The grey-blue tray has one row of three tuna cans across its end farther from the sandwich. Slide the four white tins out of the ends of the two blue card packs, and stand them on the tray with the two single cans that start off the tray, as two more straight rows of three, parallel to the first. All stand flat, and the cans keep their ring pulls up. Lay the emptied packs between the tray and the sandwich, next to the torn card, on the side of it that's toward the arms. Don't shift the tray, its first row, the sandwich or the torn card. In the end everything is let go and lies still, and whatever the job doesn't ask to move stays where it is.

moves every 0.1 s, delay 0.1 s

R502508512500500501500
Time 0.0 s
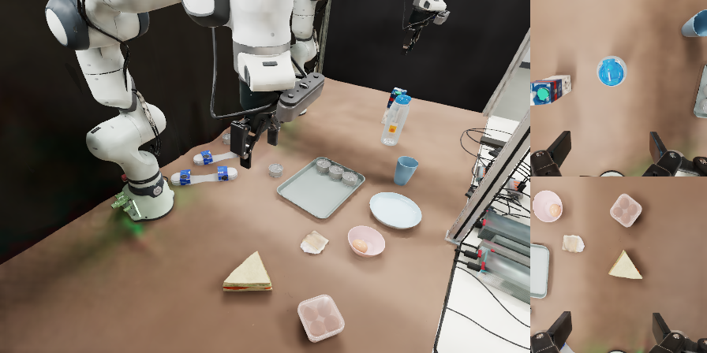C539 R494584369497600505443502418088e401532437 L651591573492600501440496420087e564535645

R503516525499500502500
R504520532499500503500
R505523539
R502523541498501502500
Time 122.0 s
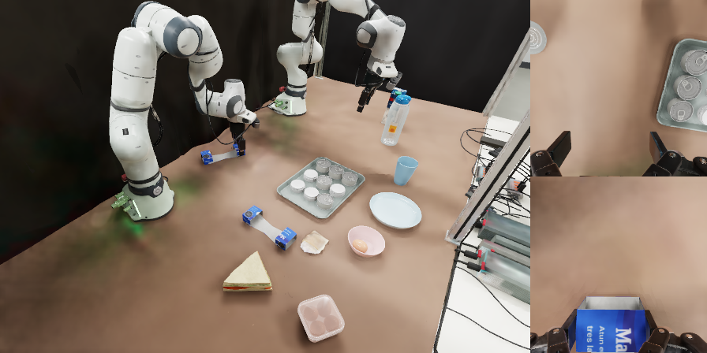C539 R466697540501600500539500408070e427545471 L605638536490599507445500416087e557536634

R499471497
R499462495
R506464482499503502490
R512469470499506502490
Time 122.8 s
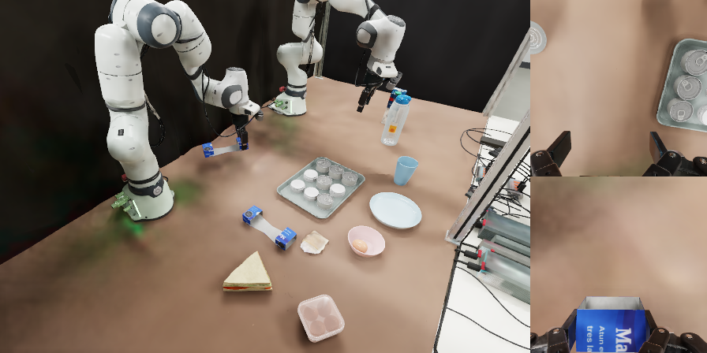C539 R472683529502600499528499404070e415537463 L605638536490599507445500416087e557536634

R517498464501509502490
R519498464501509502490
R518498468502509501490
R520498466502509501490
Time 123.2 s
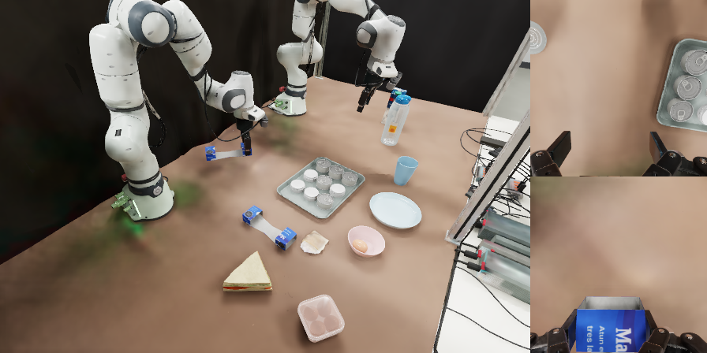C539 R477683519501600498519498402070e414536460 L605638536490599507445500416087e557536634

R521498465502509501490
R520498468502508501490
R521498467502509500490
R521498466502510500490
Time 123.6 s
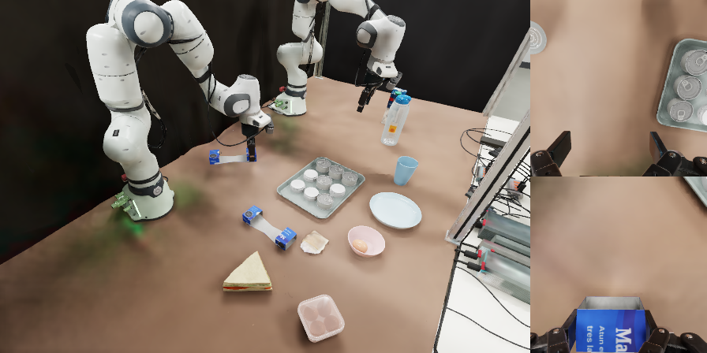C539 R483683507500600498509498400070e414536458 L605638536490599507445500416087e557536634

R519498469502509500490
R520498467502509500490
R522498466503509501490
R520499469503508501490
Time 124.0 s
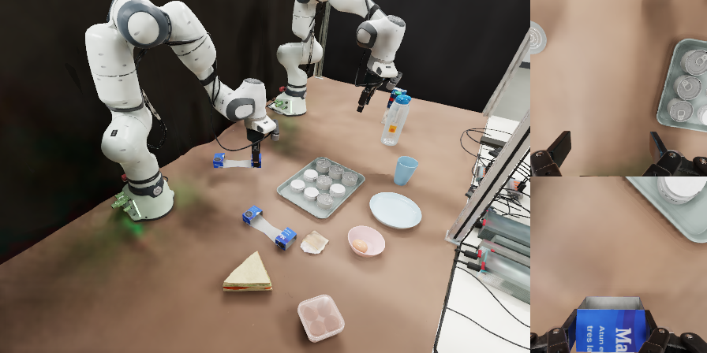C539 R489682496501600498498498400070e414535455 L605638536490599507445500416087e557536634

R522499467503509500490
R524499466502510500490
R522499470502509500490
R524499469502509501490
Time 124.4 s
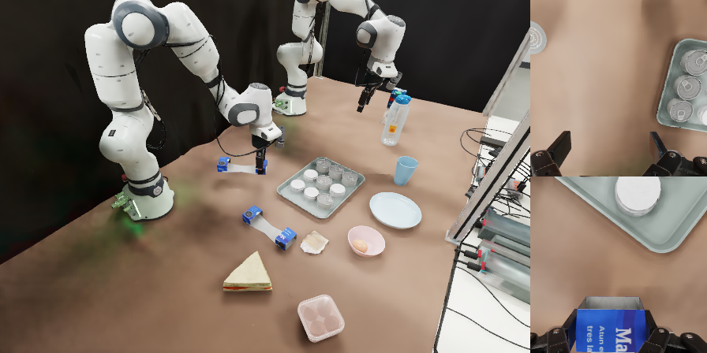C539 R494682484500600498487498401070e415535453 L605638536490599507445500416087e557536634

R527499468502510501490
R526500471502509501490
R527501469502509501490
R527503467502510502490
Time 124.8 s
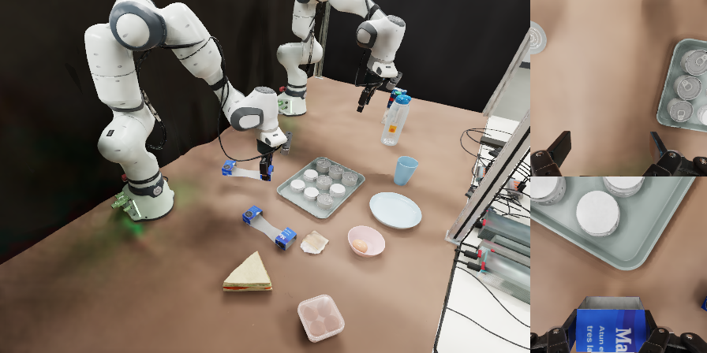C539 R500681473502600498477498403070e416535450 L605638536490599507445500416087e557536634

R526505470503509502490
R527507468503510503490
R529509467503510503490
R528511471503509504490
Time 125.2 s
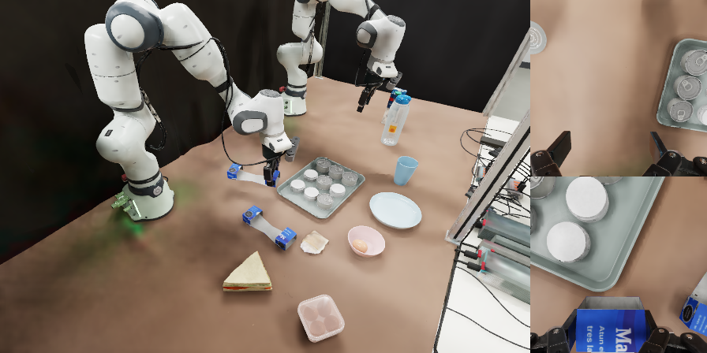C539 R506679462503600498467499406070e417536448 L605638536490599507445500416087e557536634

R529512469503509504490
R531513468503510504490
R529513471503509503490
R530513468503510503490
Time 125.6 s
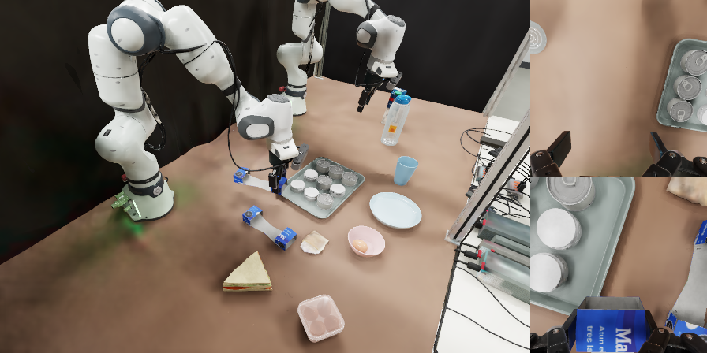C539 R512679451503600497457499410070e420537445 L605638536490599507445500416087e557536634

R531513467503511503490
R529512469503511504490
R530513467503511504490
R531513466503512503490
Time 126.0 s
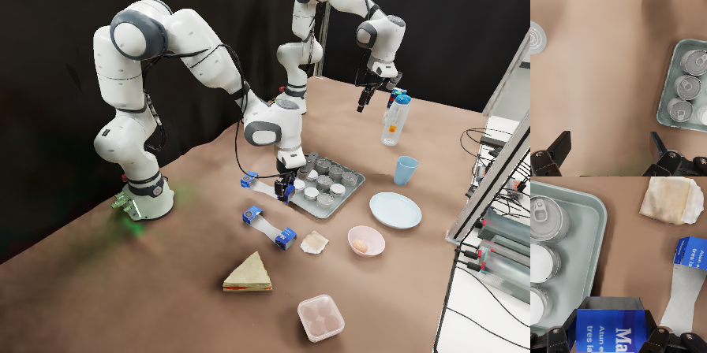C539 R518679440503600497449499414070e424539443 L605638536490599507445500416087e557536634

R530514469503511503490
R531516467503511503490
R531518465503512503490
R528518471503510503490
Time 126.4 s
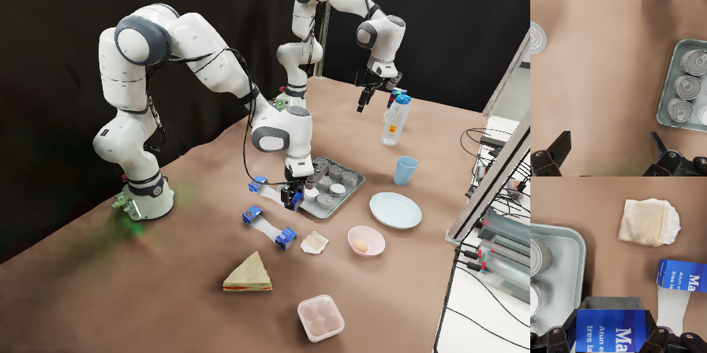C539 R524679430503600497440499420070e428541440 L605638536490599507445500416087e557536634

R525526477503508503490
R521533483503507503490
R517531490503505503490
R514534495503503502490
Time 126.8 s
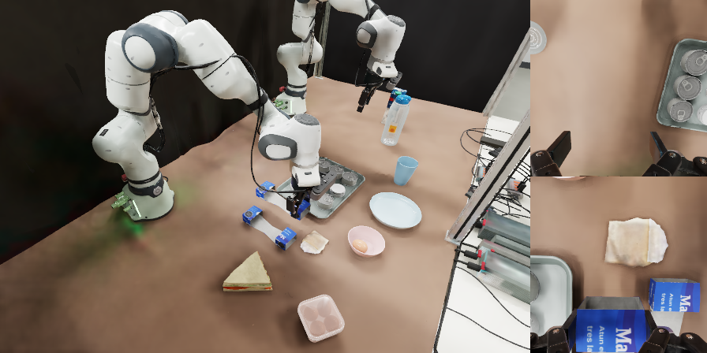C539 R528682422502600498434499425070e433544437 L605638536490599507445500416087e557536634

R513534498503502502490
R512530500502502501490
R512530500
R512528499
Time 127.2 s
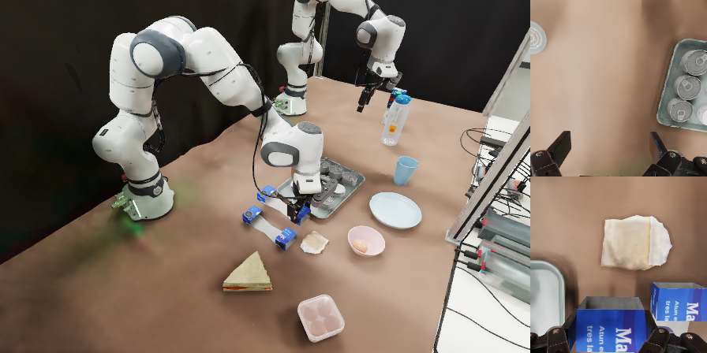C539 R529687421500600498433499426070e437547436 L605638536490599507445500416087e557536634

R511526499
R511525499
R511525499
R511523499
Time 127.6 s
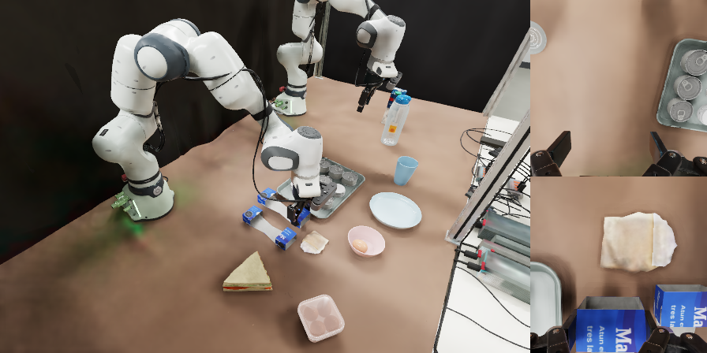C539 R529690421500600498433499426070e439549436 L605638536490599507445500416087e557536634

R511523499
R511523498
R510521498
R510520498
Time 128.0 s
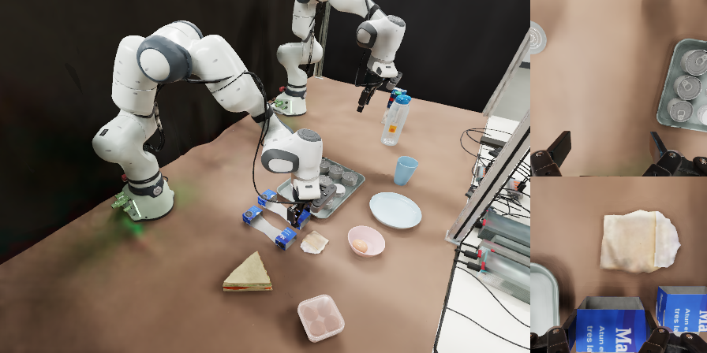C539 R529692421500600499433499426070e440549435 L605638536490599507445500416087e557536634

R510518499
R510517499
R510516499
R510516499
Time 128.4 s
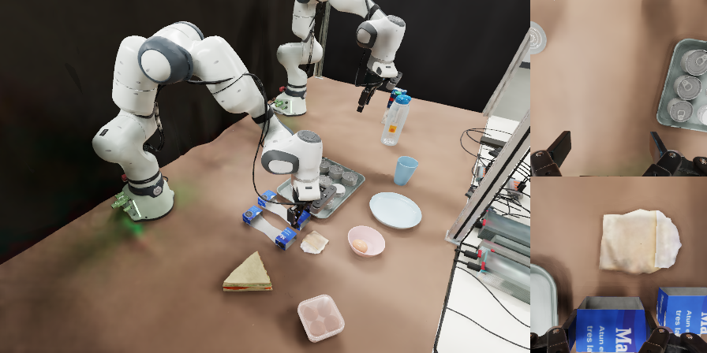C539 R529693421500600499433499426070e441550435 L605638536490599507445500416087e557536634

R509515499
R506513500
R503509501
R501504502
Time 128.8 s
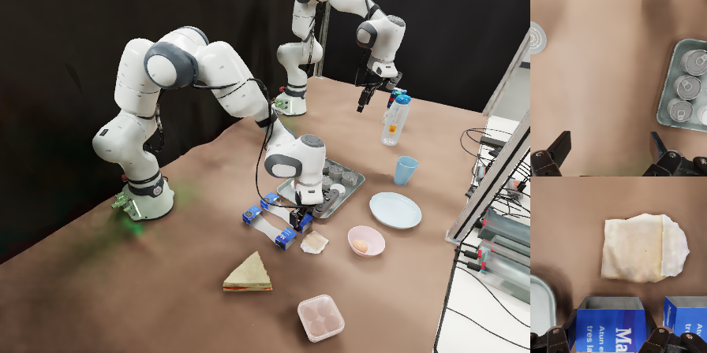C539 R532697421500600499432499427070e444553435 L605638536490599507445500416087e557536634

R499499501
R497498501
R497498500
R497498500
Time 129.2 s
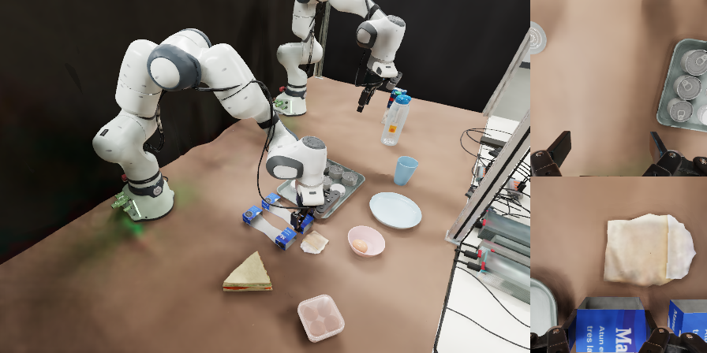C539 R533698421500600499432500427070e445554435 L605638536490599507445500416087e557536634

R497498500
R497498500
R497498500
R496498500
R497498500
R497498500
R497498501
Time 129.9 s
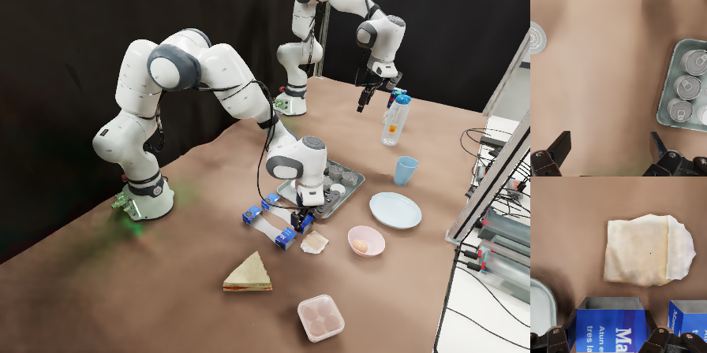C539 R533698421500600500432500427070e445554435 L605638536490599507445500416087e557536634

R497498501
R497498501
R497498501
R497498501
R497498501500500500514
R498498500500500500510
R499498500500500500510
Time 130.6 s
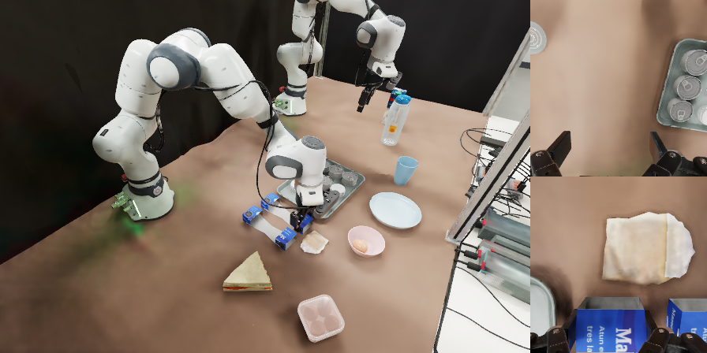C539 R532698421500600500432499427072e445553435 L605638536490599507445500416087e557536634

R501498500500500500505
R501498500
hold
hold
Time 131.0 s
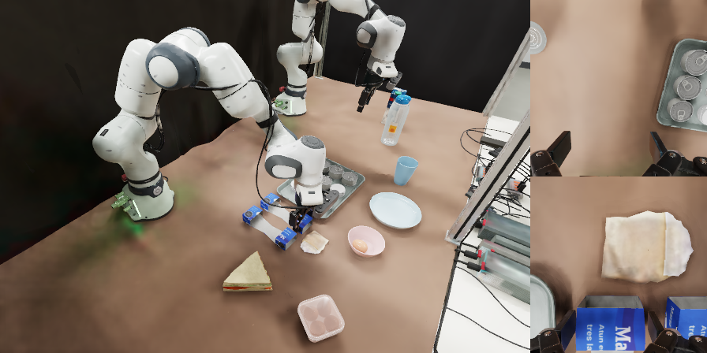C539 R532697421500600500432499427080e444553435 L605638536490599507445500416087e557536634

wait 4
R500497500
R500494500
R500488500
R501484500
R500476500
